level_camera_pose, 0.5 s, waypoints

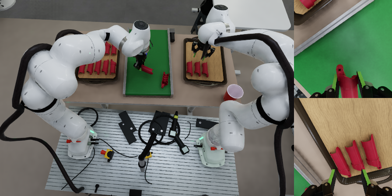R 353 963 746, -7 99 -13, 90 0 -43, 57. L -22 975 678, 2 100 0, 46 -1 89, 40. Camera 1085, 1 91 42, 100 -1 0
R588741436493599487590500457057 L494744419502600500546499589040

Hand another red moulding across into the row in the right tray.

R558722436483598494546503411057 L507730433506600499517500599000
